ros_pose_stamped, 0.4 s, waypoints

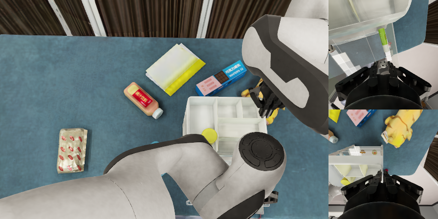R 445 -268 241, -35 -2 -94, 7 -100 0, 5. L 227 -233 157, -16 -21 -96, -21 -95 24, 31. Camera 184 -22 852, 37 4 -93, 9 -100 -1
right_pose: {position: {x: 0.4451, y: -0.2675, z: 0.2408}, orientation: {x: 0.984, y: 0.034, z: -0.177, w: 0.004}}
right_gripper: {position: 0.0050}
left_pose: {position: {x: 0.2274, y: -0.2333, z: 0.1574}, orientation: {x: 0.984, y: -0.113, z: -0.067, w: 0.116}}
left_gripper: {position: 0.0308}

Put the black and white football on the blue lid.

right_pose: {position: {x: 0.4448, y: -0.2672, z: 0.2409}, orientation: {x: 0.983, y: 0.035, z: -0.182, w: 0.004}}
right_gripper: {position: 0.0000}
left_pose: {position: {x: 0.2268, y: -0.2344, z: 0.1563}, orientation: {x: 0.984, y: -0.113, z: -0.067, w: 0.116}}
left_gripper: {position: 0.0000}
